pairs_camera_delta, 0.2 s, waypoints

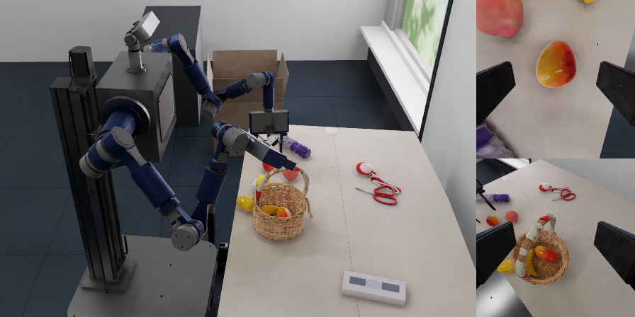R 136 3 1684, 60 26 76, 62 44 -65, 83. L 127 -22 2190, 3 96 28, -100 5 -7, 85. Camera 1290, 0 -83 -56

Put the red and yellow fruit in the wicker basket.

R: position x=+0 y=+0 z=+0 rotation rx=+0.0 ry=-0.1 rz=+0.0 grip=+1 | L: position x=-1 y=+6 z=+2 rotation rx=+0.0 ry=+0.1 rz=+0.2 grip=+1
